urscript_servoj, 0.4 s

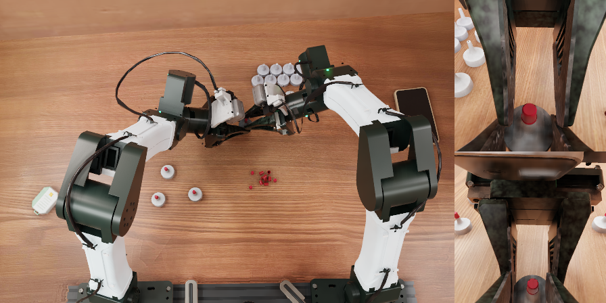R joints 12 124 85 -46 -64 -81, 374 -23 104, -12 90 -41, 99 12 -3, 27. L joints -17 118 63 2 56 45, 375 -11 79, 9 -88 -46, -99 -11 2, 32. Camera 27 9 911, 32 2 -95, -1 -100 -3
servoj([0.2016, 2.1649, 1.4823, -0.7951, -1.1228, -1.4218]) # right
rq_move(180) # right
servoj([-0.3026, 2.0593, 1.0964, 0.0355, 0.9746, 0.7870]) # left
rq_move(167) # left

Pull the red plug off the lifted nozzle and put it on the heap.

servoj([0.2056, 2.1650, 1.4983, -0.8129, -1.1129, -1.4346]) # right
rq_move(255) # right
servoj([-0.3040, 2.0552, 1.0939, 0.0388, 0.9806, 0.7836]) # left
rq_move(199) # left
